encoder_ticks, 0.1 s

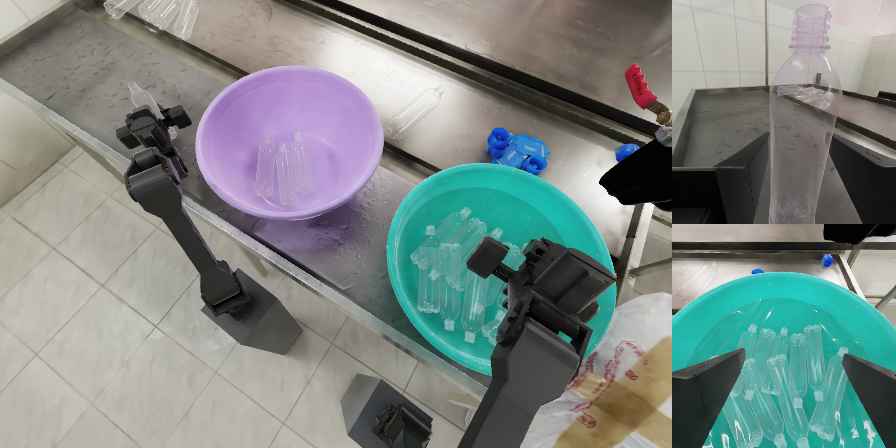R joints -1 70 74 -43 -1 -1, 358 -232 290, 77 0 -63, 0 -100 0, 86. L joints 66 128 68 58 2 -3, 256 768 128, 45 89 -5, 89 -45 4, 48. Camera 21 -53 840, 34 23 -91, 59 -81 1
2042,2850,2895,1556,2039,2040,86,2794,3509,2818,2706,2075,2019,48

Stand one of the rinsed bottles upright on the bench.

2042,2850,2895,1556,2039,2040,86,2793,3517,2817,2716,2075,2018,43
